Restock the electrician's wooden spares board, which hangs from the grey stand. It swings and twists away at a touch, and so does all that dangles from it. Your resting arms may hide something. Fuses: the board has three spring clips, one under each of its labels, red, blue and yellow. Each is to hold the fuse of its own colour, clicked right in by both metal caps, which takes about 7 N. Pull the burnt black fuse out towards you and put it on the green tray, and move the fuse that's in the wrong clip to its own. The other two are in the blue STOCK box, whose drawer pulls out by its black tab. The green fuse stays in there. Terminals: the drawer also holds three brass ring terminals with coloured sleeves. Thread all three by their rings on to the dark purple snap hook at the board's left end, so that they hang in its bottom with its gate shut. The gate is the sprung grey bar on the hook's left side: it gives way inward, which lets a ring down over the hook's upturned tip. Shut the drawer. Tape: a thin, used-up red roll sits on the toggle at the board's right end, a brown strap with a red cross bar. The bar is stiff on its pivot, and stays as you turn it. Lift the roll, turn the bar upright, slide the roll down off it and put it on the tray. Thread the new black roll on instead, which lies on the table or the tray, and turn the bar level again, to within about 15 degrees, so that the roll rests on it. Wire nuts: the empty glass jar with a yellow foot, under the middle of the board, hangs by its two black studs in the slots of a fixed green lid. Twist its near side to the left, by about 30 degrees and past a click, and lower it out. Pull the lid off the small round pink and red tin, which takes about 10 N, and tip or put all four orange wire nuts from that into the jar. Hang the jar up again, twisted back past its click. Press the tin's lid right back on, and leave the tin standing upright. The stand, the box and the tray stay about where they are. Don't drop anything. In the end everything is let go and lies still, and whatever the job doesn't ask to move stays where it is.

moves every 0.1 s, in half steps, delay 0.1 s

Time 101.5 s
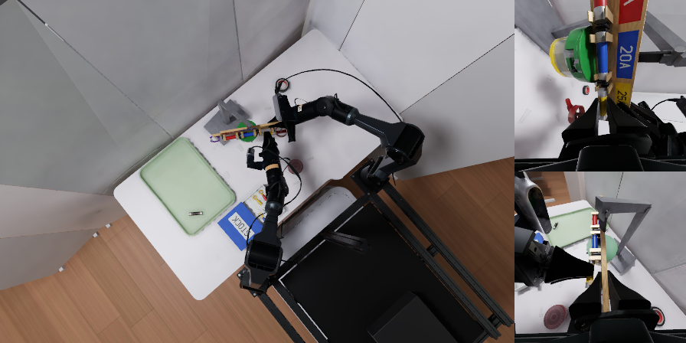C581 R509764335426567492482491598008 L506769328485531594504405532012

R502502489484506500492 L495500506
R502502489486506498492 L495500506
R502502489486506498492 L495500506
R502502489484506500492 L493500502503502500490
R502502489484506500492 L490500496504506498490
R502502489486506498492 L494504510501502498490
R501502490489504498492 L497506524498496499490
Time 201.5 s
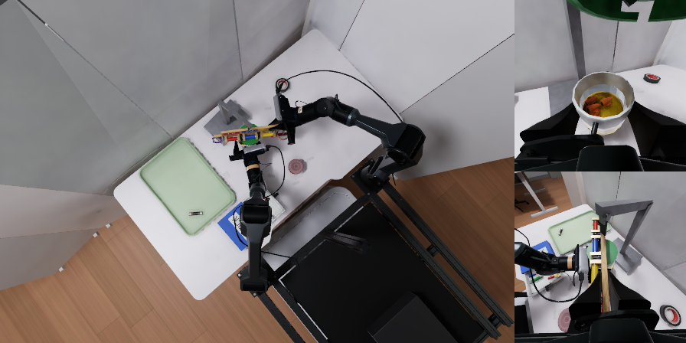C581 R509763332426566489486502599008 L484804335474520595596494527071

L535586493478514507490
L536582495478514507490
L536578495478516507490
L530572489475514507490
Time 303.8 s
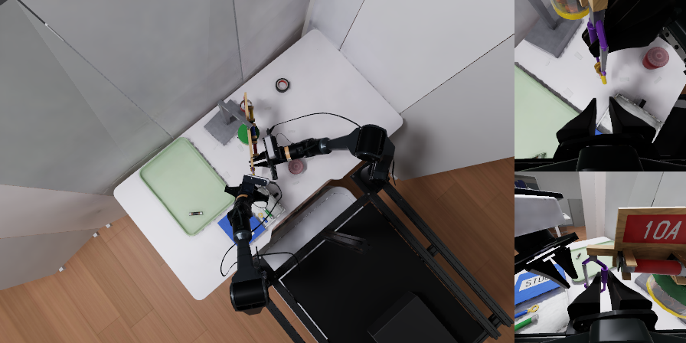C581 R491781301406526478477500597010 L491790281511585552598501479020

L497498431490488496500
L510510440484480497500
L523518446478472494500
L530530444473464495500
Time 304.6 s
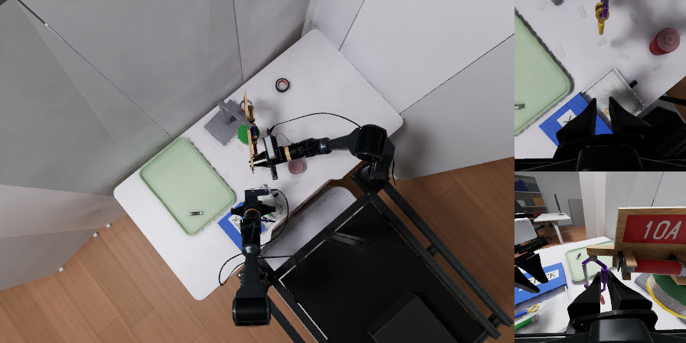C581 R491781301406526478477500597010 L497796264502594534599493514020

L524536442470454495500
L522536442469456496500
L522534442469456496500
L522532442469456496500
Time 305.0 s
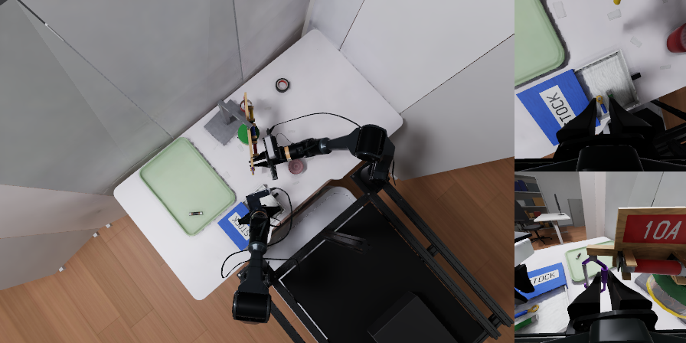C581 R491781301406526478477500597010 L501801257499598519592493539020

L522528448473460495500
L516522458479470497500
L514518462481476497500
L513516464483478498500
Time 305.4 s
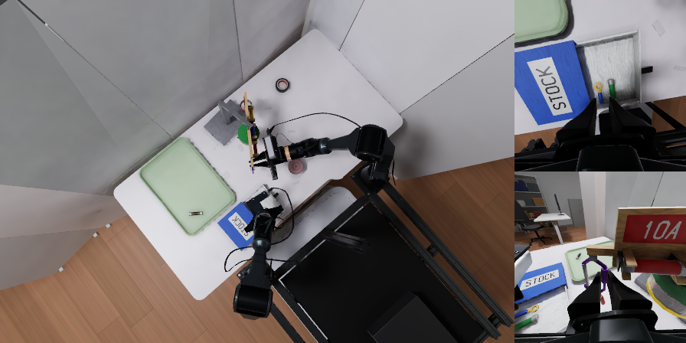C581 R491781301406526478477500597010 L505804252499600509583496556020

L510516464483480498500
L508516467484482500500
L506514468484486500500
L504510474487490499500
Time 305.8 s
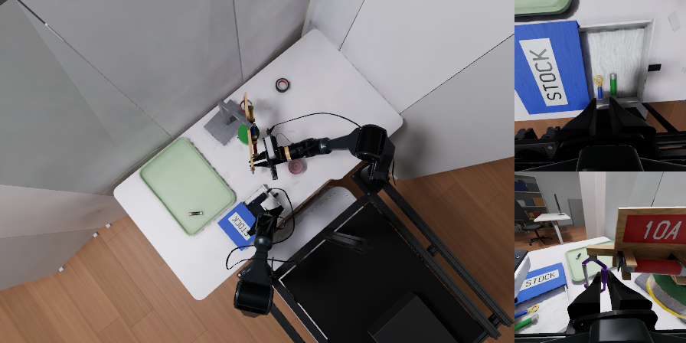C581 R491781301406526478477500597010 L507806249500600503576498564020

L500504484492494501500
L498500493496498502500
L498498496499498502500
L498498496
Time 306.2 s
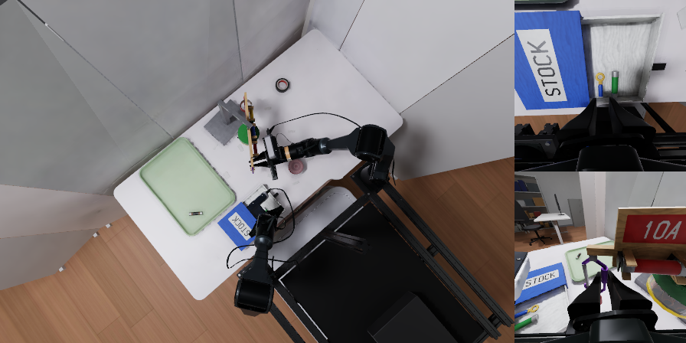C581 R491781301406526478477500597010 L507806248501600502575498566020

L498498496
L498500496
L497500495
L498498496
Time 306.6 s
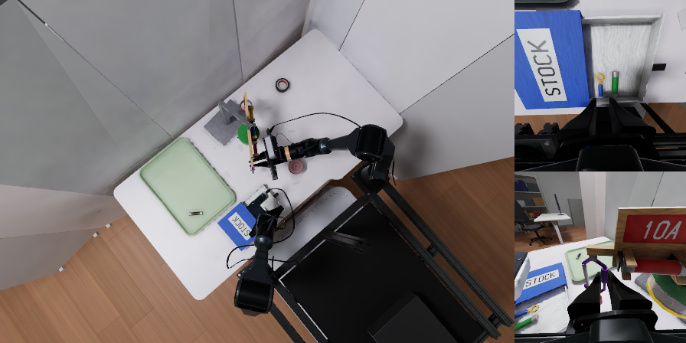C581 R491781301406526478477500597010 L507806248501600502574498567020

L498498496
L498500496
L498500496
L498498496
L498498496
L498500496
L498500496
L498498496
L497518500492502509500
L496534505488502516500
L498530506490502515500
L494526500494502510500
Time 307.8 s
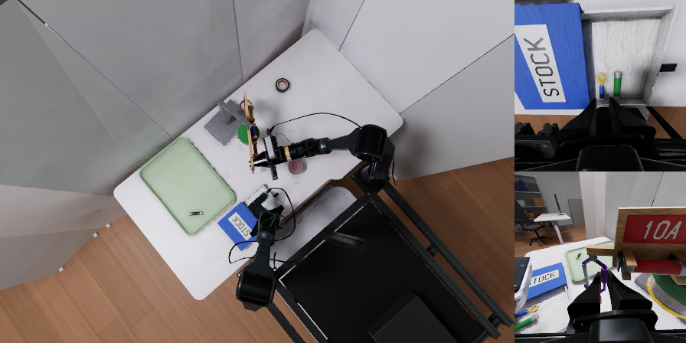C581 R491781301406526478477500597010 L507810248496600496574506567020

L494524495496502505500
L495524490
L495518490
L495518490
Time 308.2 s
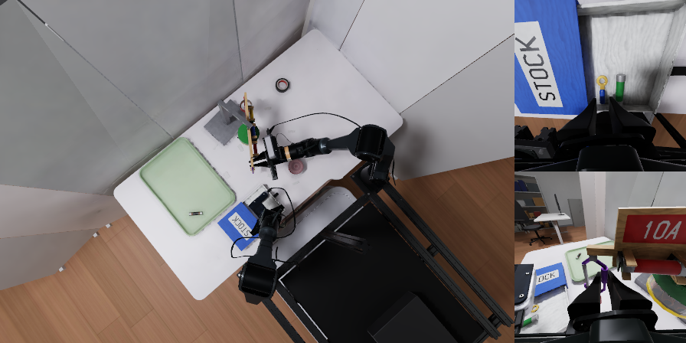C581 R491781301406526478477500597010 L507814248495600495574507567020

L495518493
L495520493
L495520493
L495510496
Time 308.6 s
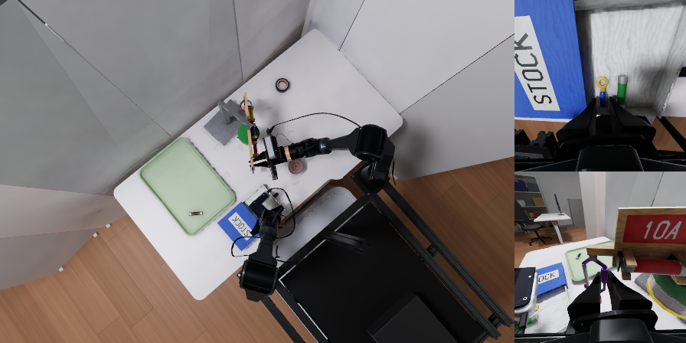C581 R491781301406526478477500597010 L507816248495600495574507566020

L497502500
hold
hold
hold
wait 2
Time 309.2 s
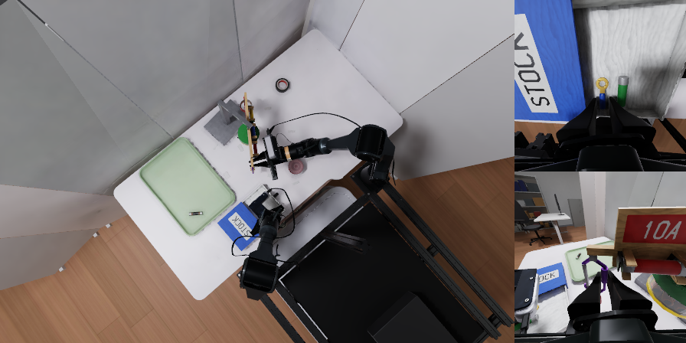C581 R491781301406526478477500597010 L507816248494600495575507566020

hold
hold
hold
hold
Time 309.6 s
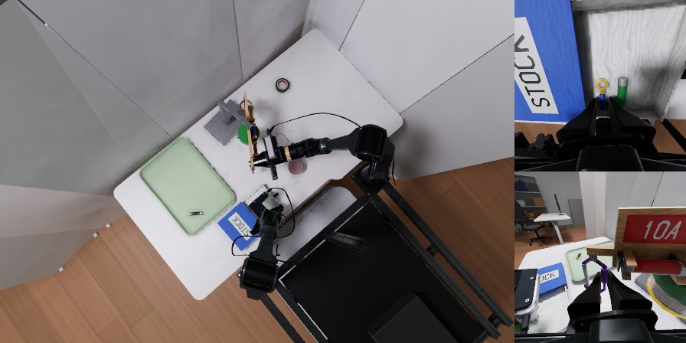C581 R491781301406526478477500597010 L507816248494600495575508566020

hold
hold
hold
L500500500500500500480
L500500500500500500480
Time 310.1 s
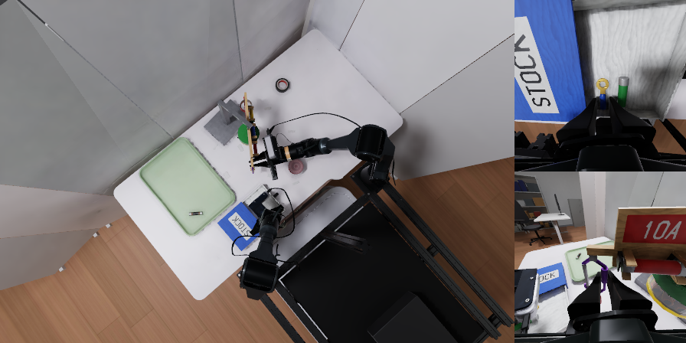C581 R491781301406526478477500597010 L506816248494600495575508566009

L500500500500500500492
L500500500500500500492
L500500500500500500492
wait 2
L503464503503502497492
L505428504504504495492
L507426501511518491492
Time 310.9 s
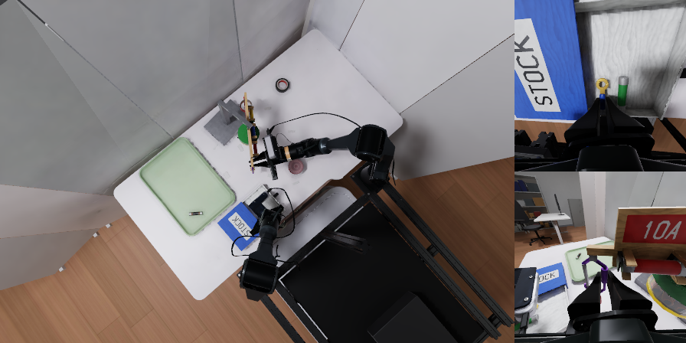C581 R491781301406526478477500597010 L506812248494600496575507565009

L508442497515528486492
L510458498519536485492
L507466498520538486492
L499468510522538490492
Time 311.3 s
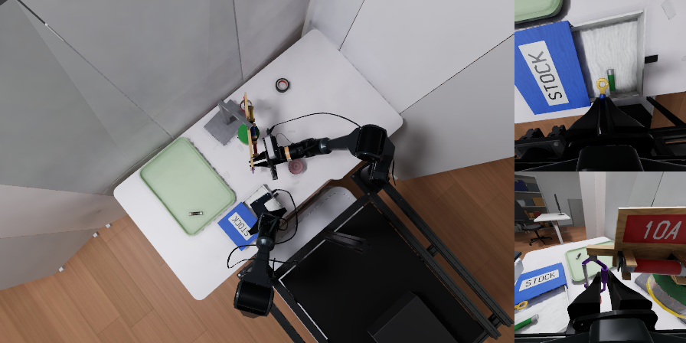C581 R491781301406526478477500597010 L508803248501600505586497551009

L493470523524538494492
L483464544528538501492
L473460559533538508492
L470456567536536508492
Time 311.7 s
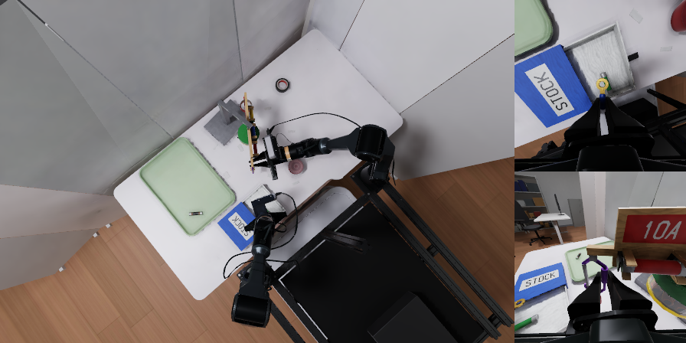C581 R491781301406526478477500597010 L506799252504599514594491533009

L468452573539536507492
L467454572537538509492
L466454569537538509492
L466460566535536509492
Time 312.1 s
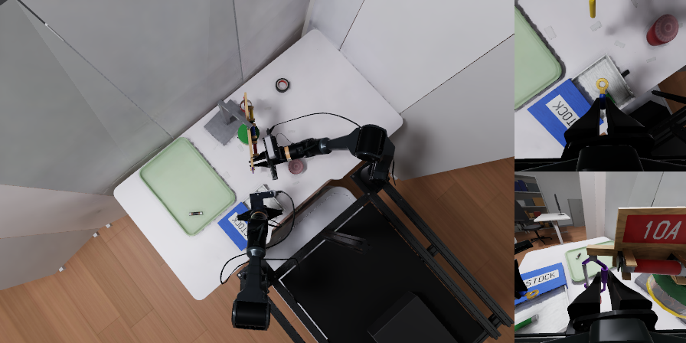C581 R491781301406526478477500597010 L500793262505595531599493508009

L467464565532536509492
L467464565532534509492
L470466562529530509492
L474472554526524507492
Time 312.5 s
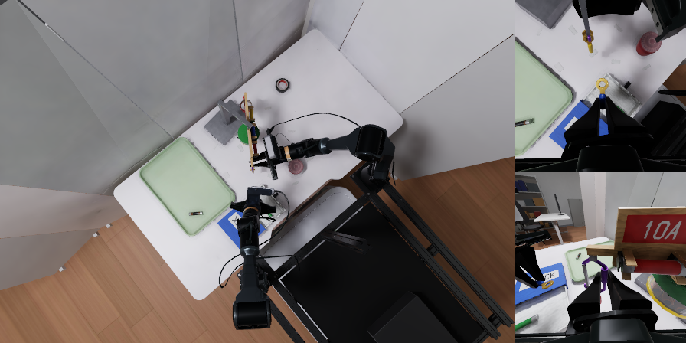C581 R491781301406526478477500597010 L496788271509590544599497486009

L481480549517514505492
L486488543513506503492
L488490538509500502492
L489492533507498501492
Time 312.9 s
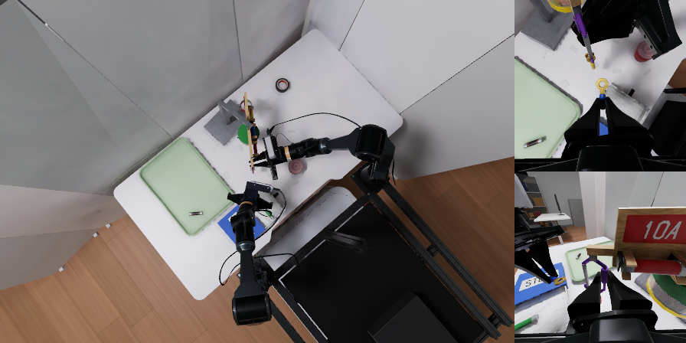C581 R491781301406526478477500597010 L494787277511587548598500478009

L489492530507498501492
L489492530507498501492
L489492525507498501492
L494492516506498500492
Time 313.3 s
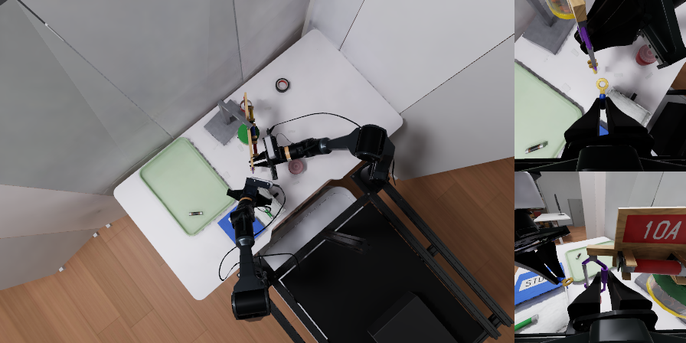C581 R491781301406526478477500597010 L494787280511587548597500478009

L498494506
L498494506
L498494506
L496494505
L495494506
L495494506
L495494506
L495494506
L496494505
L496494505
L496494505
L495494506
L496494505
L496494505
L494492513
L493490520503496500492
L492490525
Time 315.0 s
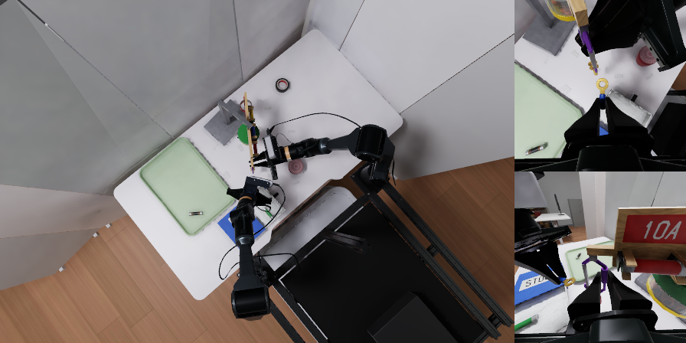C581 R491781301406526478477500597010 L494786281511587548598500478009

L492492525
L494494522
L496496520
L494496519
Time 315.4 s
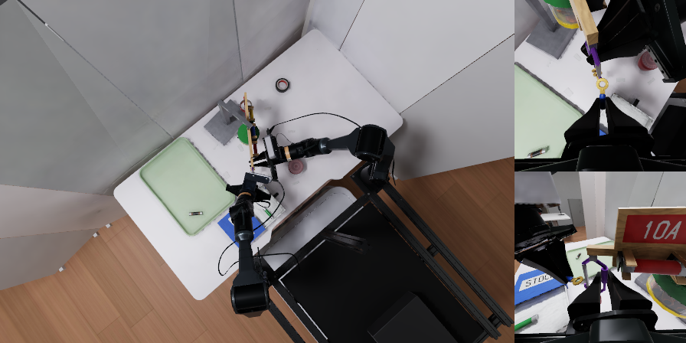C581 R491781301406526478477500597010 L493786285510587549598500479009

L497496519
L497496513
L498494509
L498492509
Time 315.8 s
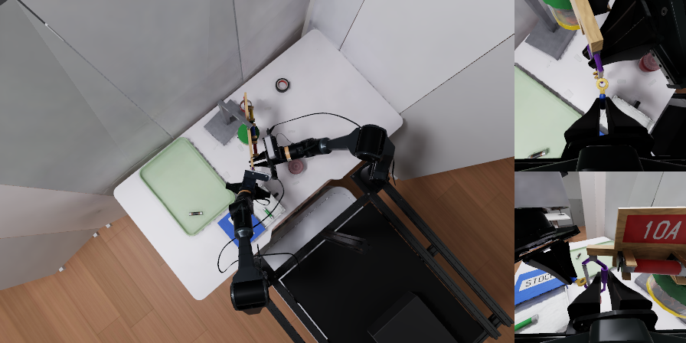C581 R491781301406526478477500597010 L493786286511587548598500479009

L498492509
L498492509506498500492
L498492509506498500492
L498492509506500500492
L498492509506498500492
L496492507506498500492
L496492507506498500492
L496492507
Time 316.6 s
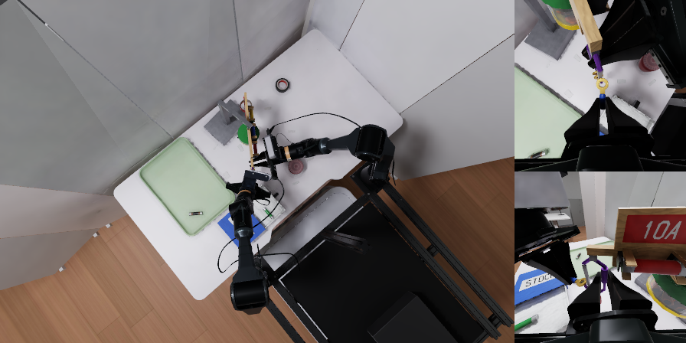C581 R491781302406526478477500597010 L493786286511587548598500478009

L496492507506498500492
L496492507506498500492
L496492507506498500492
L496492507506496500492
L495492509506496500492
L496494510506496500492
L496494510506496500492
L496492510506496500492
L496492510506496500492
L495494509506496500492
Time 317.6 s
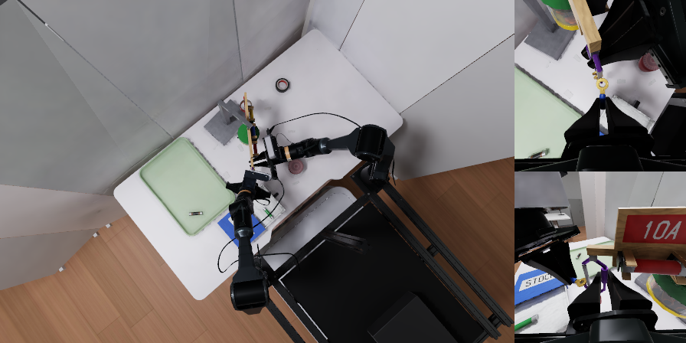C581 R491781302406526478477500597010 L493786286511587548598500478009

L496498510506498500492
L496500510506498500492
L496504510507498501492
L494506510507496501492
L495510509506496500492
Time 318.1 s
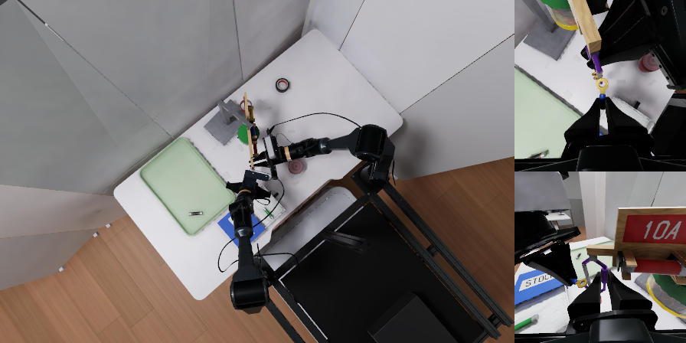C581 R491781302406526478477500597010 L493787286511587548598499478009

L496512507
L496514507
L495516506
L496512505
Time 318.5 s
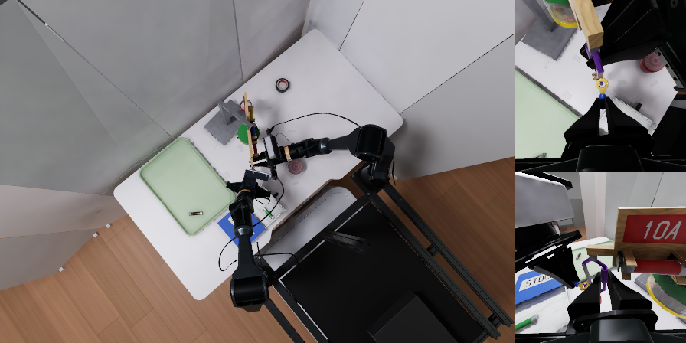C581 R491781302406526478477500597010 L493789287511587548598499479009

L496506505
L496502502
L496502502
L496502502
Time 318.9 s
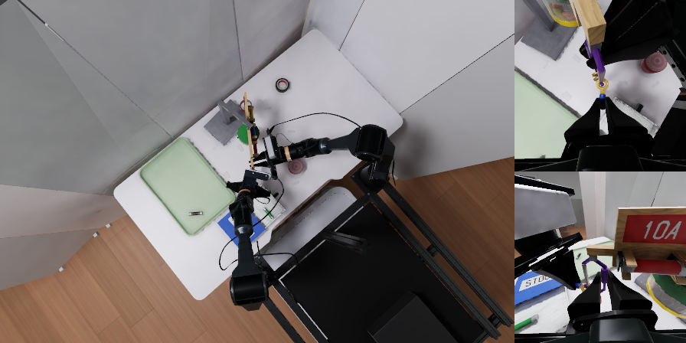C581 R491781302406526478477500597010 L493790287511586549598499479009

L496502502
L496500502
L497500500
L496500499
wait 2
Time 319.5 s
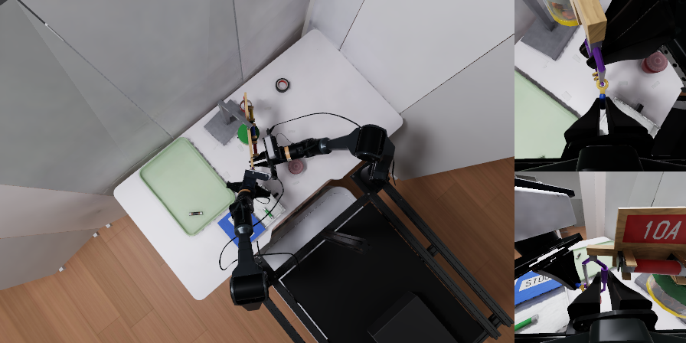C581 R491781302406526478477500597010 L493790287511586549598499479009

hold
L497500495502498501514
L498498487500498500512
L497494473500500500508
L492486464
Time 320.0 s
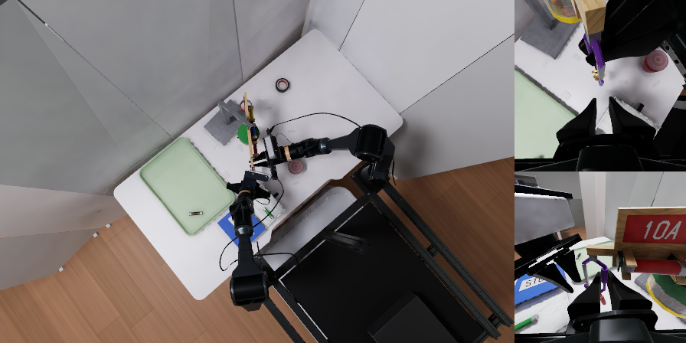C581 R491781302406526478477500597010 L493791286511586549598499480020

L485484444499500502500
L478484428496498502500
L482490436
R486502501501512498490 L476500434489492501500
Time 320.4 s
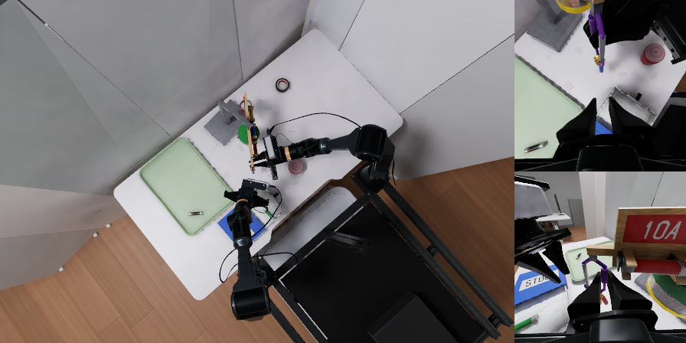C581 R491781302406526478477500597010 L490788276510587549598500481020

R473504500501524498490 L470506428480486501500
R467506501500530497490 L467510423477480502500
R466508502500534497490 L463514417475478502500
R468512504500534497490 L460516415473476500500
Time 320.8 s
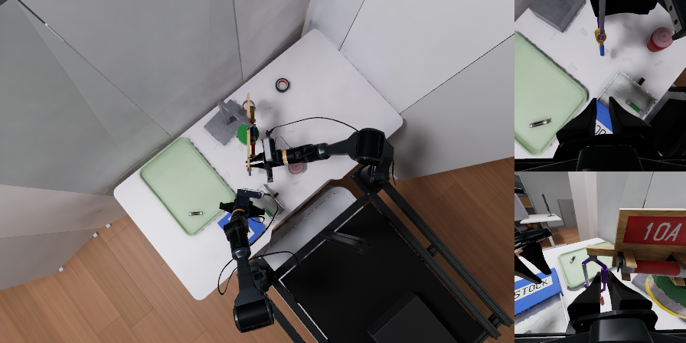C581 R487780301404526489489500599010 L486789267505590542599500488020

R472512505500532497490 L461516420473478500500
R472512505501532496490 L462516419473478500500
R472514505501532496490 L462516419475476502500
R475512505501530496490 L463514420475478502500
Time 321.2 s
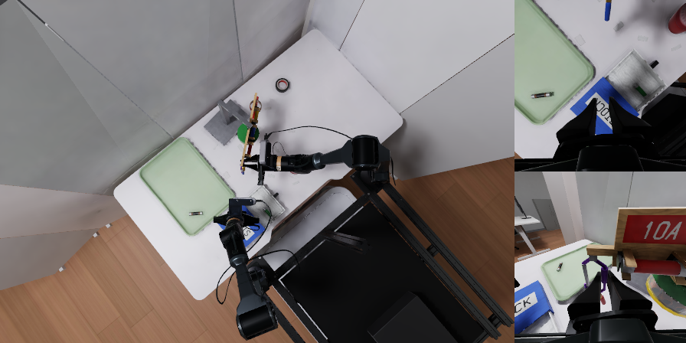C581 R481781303404526511512500599010 L479792253500596528600499503020

R486512498503518497490 L476508445482484503500
R482508503504524498490 L488502474490494502500
R474504509504534501490 L495498496499498502500
R468504512506540500490
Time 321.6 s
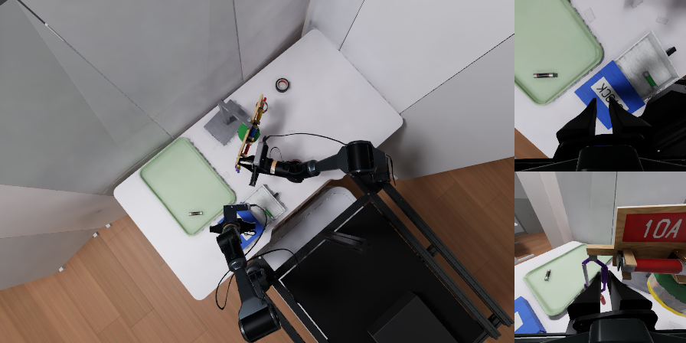C581 R477781305407526527529502596010 L476793247498598522600500508020

R474506512506540500490
R481508507505532497490
R485508505505526497490
R489508504508520497490
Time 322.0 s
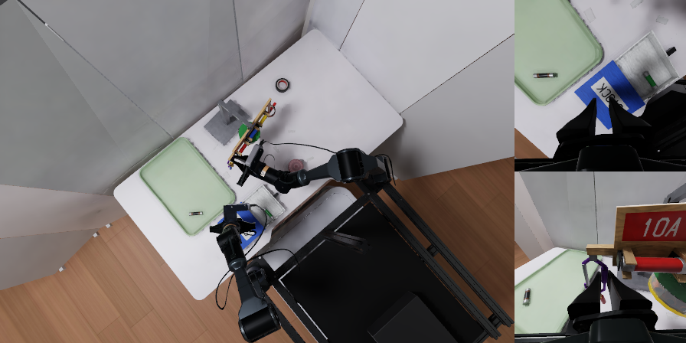C581 R473781308415527545548503588010 L476793247498598522600500508020

R489506501508518497490
R490506499508516497490
R490506496510514495490
R495504493510506495490
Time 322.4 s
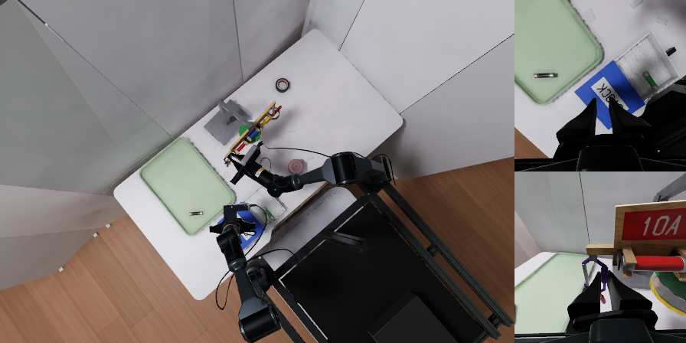C581 R470782311423527557560503580010 L476793247498598522600500508020

R499502492508498497490
R501502487510494498490
R501502487510494498490
R501500487510494498490
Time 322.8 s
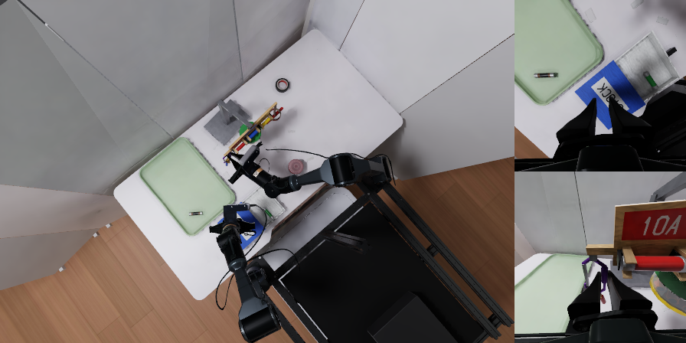C581 R470782312424528559562503579010 L476793247498598522600501509020

R501500487510494498490
R501502487510494498490
R501502487510494498490
R501502487510494498490
R501500487510494498490
R501502487510494498490
R501502487510494498490
R501502487508494499490
R501502487507494498490
R501502487507496498490
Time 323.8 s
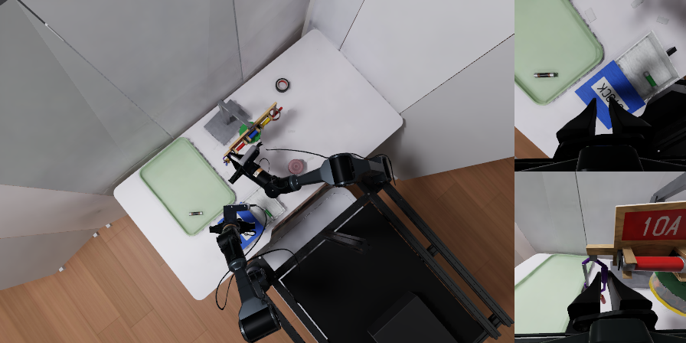C581 R470782312423527558561503579010 L476793247498598522600501509020

R501498490508496497516
R502492491507496498516
R502494489507496498512
R497506473505490494500
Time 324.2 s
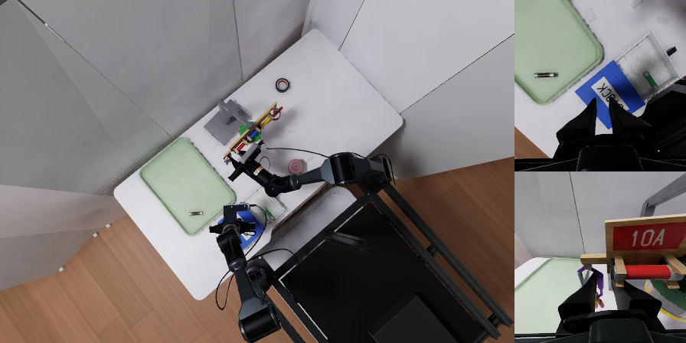C581 R471779315425524562564504576024 L476793247498598522600501509020

R503512460504488493500
R511514451504488493500
R516514448504488493500
R518514446504486493500
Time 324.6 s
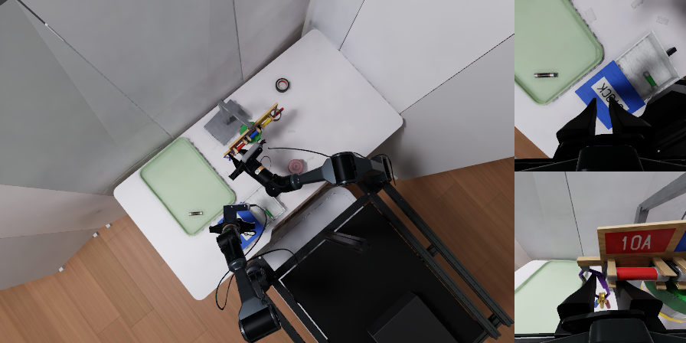C581 R473778315426524563566504575024 L476793247498598522600501509020

R526512437505486491500
R532510433505486491500
R530510436505486491500
R526510440505486491500
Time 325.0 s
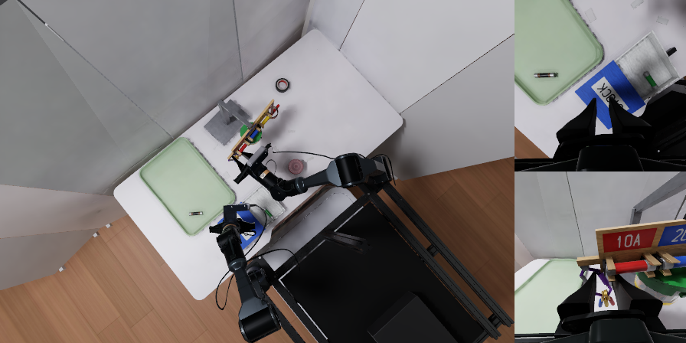C581 R477777311426524563565505576024 L476793247498598522600501509020

R523510446505486491500
R521510449505486491500
R515510452505488491500
R513510455505488491500
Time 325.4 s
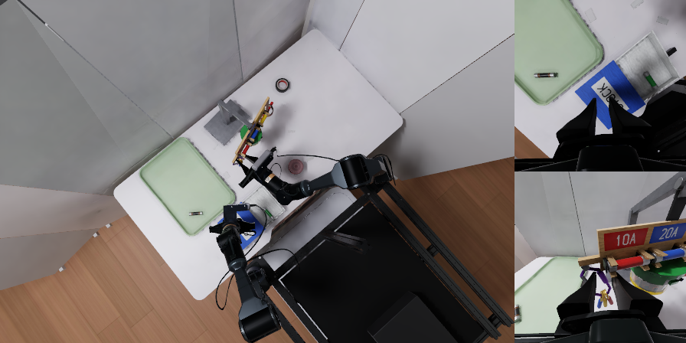C581 R482775307426524562565505576025 L476793247498598522600501509020

R513510455505488491500
R511512457505486491500
R505516461508486491500
R496520465509484489500
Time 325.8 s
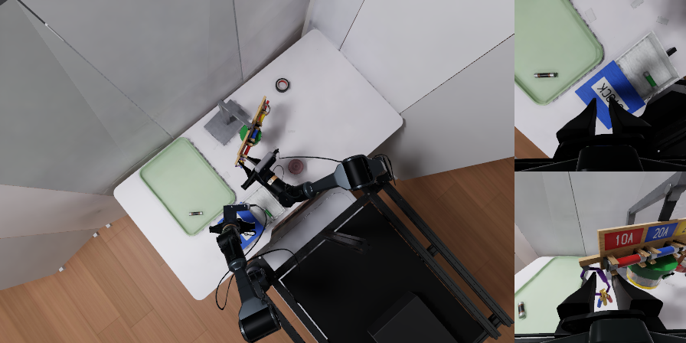C581 R483775306426525562565505576025 L476793247498598522600501509020

R495520466508486491500
R495518466508486491500
R493518465508486491500
R495520466508486491500
R495518466508486491500
R495518466508486491500
R495518466508486491500
R495518466508486491500
R495520466508486491500
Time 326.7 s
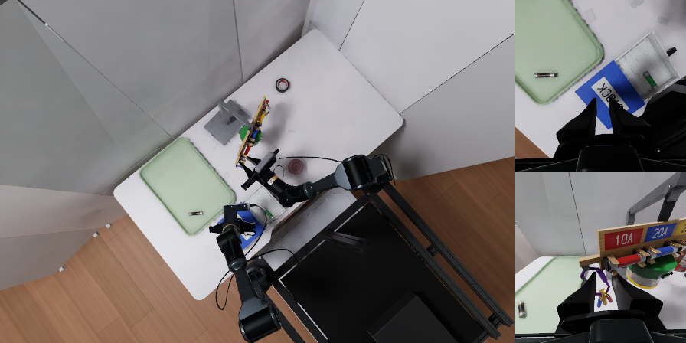C581 R484775306426525562565505576025 L476793247498598522600501509020

R495518469508486491500
R495518475505488491500
R497520479505490491500
R497520479504490493500
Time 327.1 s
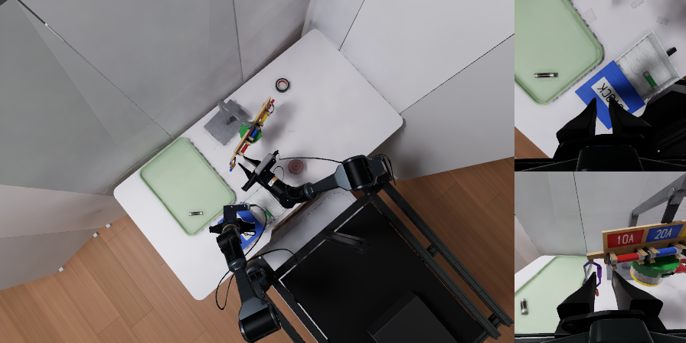C581 R483774304425524561564503577025 L476793247498598522600501509020

R497520479504492493500
R497520479502492491500
R499520480502492491500
R497520482502492491500
